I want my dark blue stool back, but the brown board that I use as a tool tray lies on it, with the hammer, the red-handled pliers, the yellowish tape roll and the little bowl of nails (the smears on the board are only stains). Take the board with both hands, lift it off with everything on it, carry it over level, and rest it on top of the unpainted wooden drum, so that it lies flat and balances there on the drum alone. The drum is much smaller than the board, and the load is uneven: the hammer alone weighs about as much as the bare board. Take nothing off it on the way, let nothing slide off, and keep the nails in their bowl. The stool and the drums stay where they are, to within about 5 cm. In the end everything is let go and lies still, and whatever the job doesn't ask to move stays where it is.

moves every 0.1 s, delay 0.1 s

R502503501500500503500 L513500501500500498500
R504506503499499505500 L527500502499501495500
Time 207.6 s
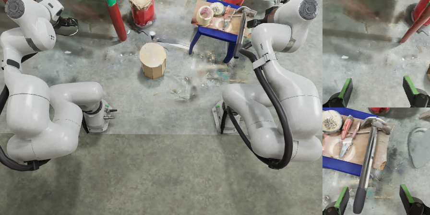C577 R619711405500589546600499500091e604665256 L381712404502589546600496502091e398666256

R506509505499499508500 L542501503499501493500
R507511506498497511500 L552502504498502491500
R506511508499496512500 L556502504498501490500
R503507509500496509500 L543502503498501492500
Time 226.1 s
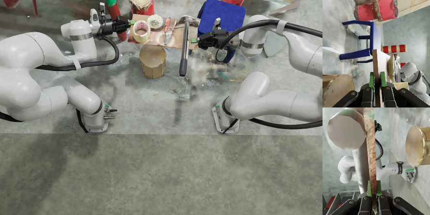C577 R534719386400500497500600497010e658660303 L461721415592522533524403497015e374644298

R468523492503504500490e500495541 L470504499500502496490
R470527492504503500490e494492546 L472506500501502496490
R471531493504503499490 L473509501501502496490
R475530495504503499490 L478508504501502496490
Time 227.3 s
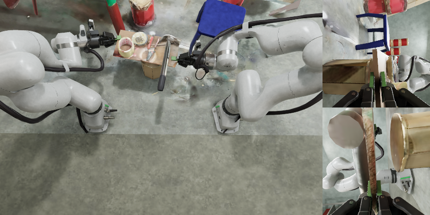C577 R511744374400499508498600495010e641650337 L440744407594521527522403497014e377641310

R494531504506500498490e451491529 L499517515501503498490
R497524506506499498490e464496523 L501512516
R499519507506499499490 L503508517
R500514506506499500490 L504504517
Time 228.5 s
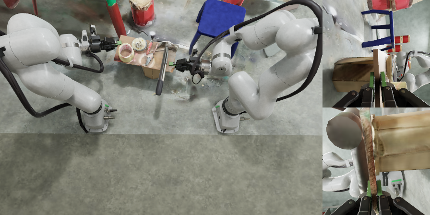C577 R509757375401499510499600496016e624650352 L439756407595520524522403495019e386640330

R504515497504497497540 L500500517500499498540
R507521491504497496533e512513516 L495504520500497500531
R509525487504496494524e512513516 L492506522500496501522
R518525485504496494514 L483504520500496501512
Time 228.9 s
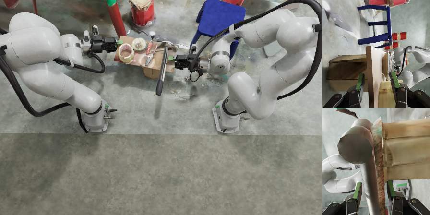C577 R507754378401495512494600496054e626651354 L442755405596518521519402495057e387640331

R528524483504495493505 L474501518500496501500
R540521484504495493500 L462497516500496501500
R549518485504496492500 L453494514500496501500
R549512490502496492500 L452489518500496501500
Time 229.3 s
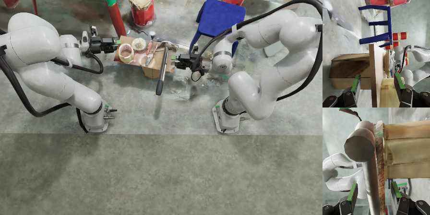C577 R511753379401493511493600498064e630652353 L438756404596518521520402495064e386641331

R544510492502496492500e501482457 L457486522500496500500
R537512492501495491500e498485462 L463485523499496500500
R526517488500495491500 L472488522498497500500
R521517488500495491500 L475490522497497501500
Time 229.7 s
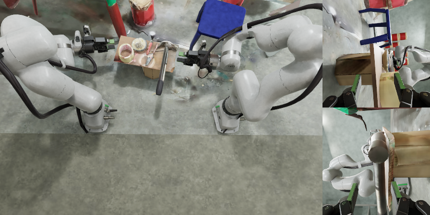C577 R522748383401493513493600500064e634649342 L429753405596517522519402493064e384641329

R517518488500495491500 L477490522497497501500
R517519489500495491500 L477490523497496501500
R517521490500495491500 L478490522498496501500
R516522490500495491500 L478490521498496500500
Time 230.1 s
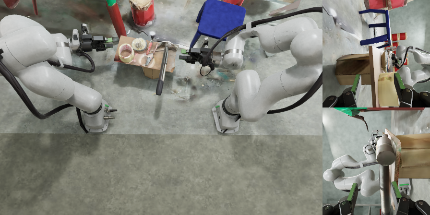C577 R523746385401492512492600500064e635648337 L427752406596518522520402493064e384640328

R515522491500495491500 L478491521498497500500
R514521492500495491500 L478491521497497500500
R514520493500496491500 L478492521497497501500
R512521491500496491500 L479494520497497501500
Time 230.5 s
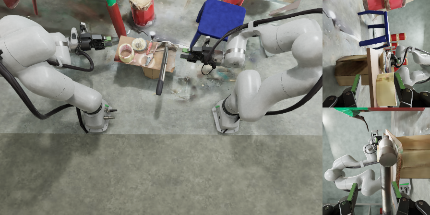C577 R525745386401493512493600500064e635647335 L426750407596517522519402493064e383640328

R511523490500496491500 L481495519497496501500
R510525488500496491500 L482495518497496501500
R510525487500496491500 L482496517497496501500
R510525487500496491500 L483496517497496501500
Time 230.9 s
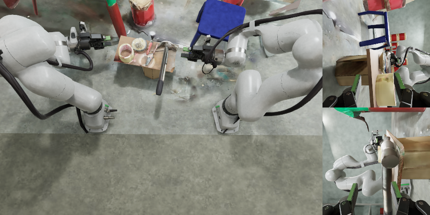C577 R526744387401493512493600500064e636647334 L425750408596517522519402493064e383640328

R510526487500496491500 L483496517497496501500
R509526487500496491500 L483496517497497501500
R509526487500496491500 L483496517497497501500
R509526487500496491500 L483496517497497501500
R509526487500496491500 L483496518498496501500
R509526487500496491500 L483495518498496501500
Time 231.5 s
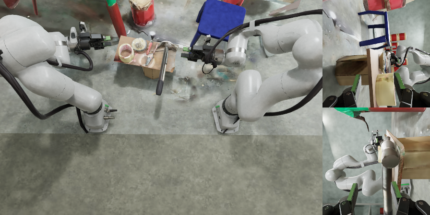C577 R526744387401493512493600500064e636647334 L425750408596517522519402493064e383640328

R509526487500496491500 L485497515498497501500
R509523489500497493500 L488498512498498501500
R508517492499498495500 L489498511498498501500
R505511494499499497500 L489499511498498501500
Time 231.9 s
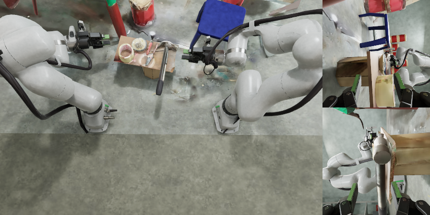C577 R527748385400498509498600500064e636647334 L424749409596518523520402494064e383640328

R503509495 L489499511498498501500
R503507495 L489499511498498501500
R502507495 L490499511498498501500
R502507495 L490499511
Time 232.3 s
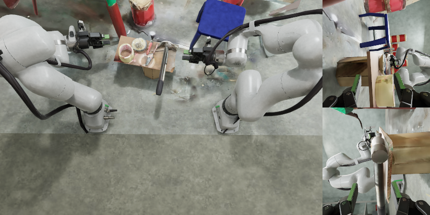C577 R527749385400499509499600500064e636647334 L423749410596518523520402494064e383640328

R502507496 L491499509
R502507496 L493500507
R502507496 L493501506
R502507496 L494501506
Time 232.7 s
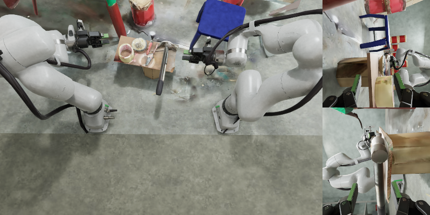C577 R528749385400499509499600500064e636647334 L423749410595518524520402494064e383640328

R502507496 L494501506
R502506496 L494501507
R501505497 L494501507
R500503498 L494501507
R500502499 L494501507
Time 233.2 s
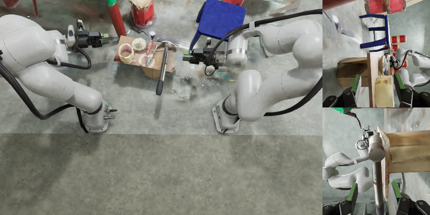C577 R528750384400500509500600499064e636647334 L423749410595518524520402494064e383640328

R499502499 L494501507
R499502499 L495501506
R499502499 L497502504
R499502499 L499503502
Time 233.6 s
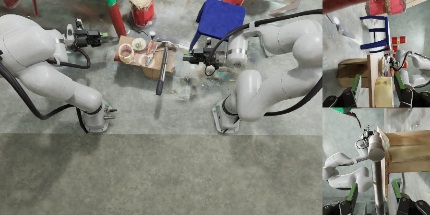C577 R528750384400500509500600499064e636647334 L421748412595519525520402495064e383640328

R499502499 L500503501
L500502500
hold
hold
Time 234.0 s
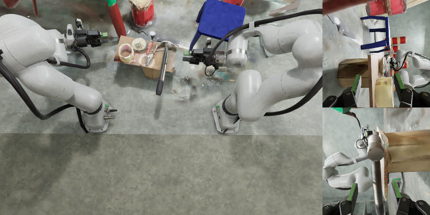C577 R528750384400500508500600499064e636647334 L421748412595519525520402495064e383641328

hold
hold
hold
hold
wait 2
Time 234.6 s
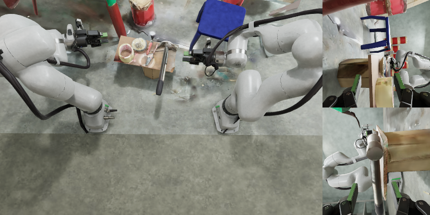C577 R528751383400500508500600499064e635647334 L421749412595519525521402496064e383641328

hold
hold
hold
hold
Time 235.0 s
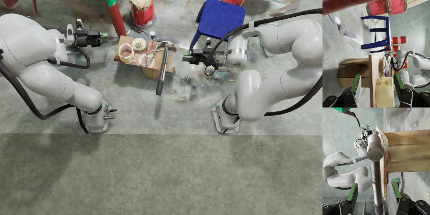C577 R528751384400500508500600500064e635647334 L421749412595519524521402496064e383641328

hold
hold
hold
hold
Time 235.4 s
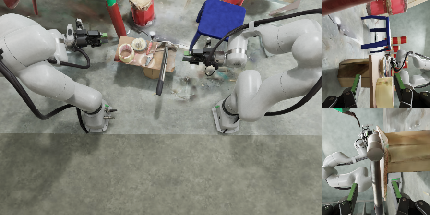C577 R528751384400500508500600500064e635647334 L421749412595519524521402496064e383641328

hold
hold
hold
hold
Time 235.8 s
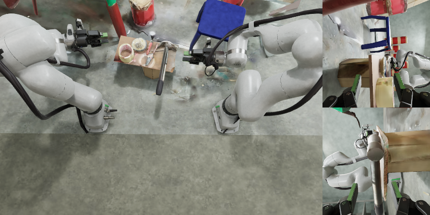C577 R528751384400500508500600500064e635647334 L421749412595519524521402496064e383641328

done
